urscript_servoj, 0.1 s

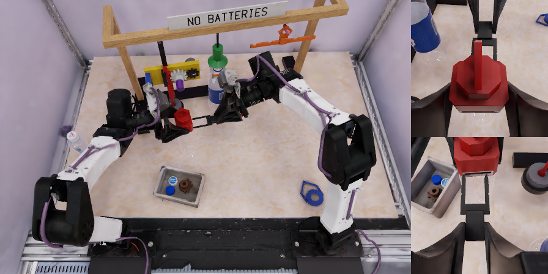R joints 25 110 94 -41 -66 -55, 337 10 202, -20 92 -34, 98 20 -3, 21. L joints -8 79 46 7 65 23, 317 115 204, 26 -95 -18, -96 -27 0, 56. Camera -157 16 960, 49 4 -87, 1 -100 -4
servoj([0.4358, 1.9238, 1.6354, -0.7193, -1.1468, -0.9525]) # right
rq_move(193) # right
servoj([-0.1320, 1.3703, 0.8105, 0.1211, 1.1290, 0.4096]) # left
rq_move(92) # left

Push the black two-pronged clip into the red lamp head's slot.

servoj([0.4726, 1.9190, 1.6220, -0.6479, -1.1273, -0.9315]) # right
rq_move(255) # right
servoj([-0.1455, 1.3688, 0.8090, 0.1216, 1.1404, 0.4103]) # left
rq_move(212) # left
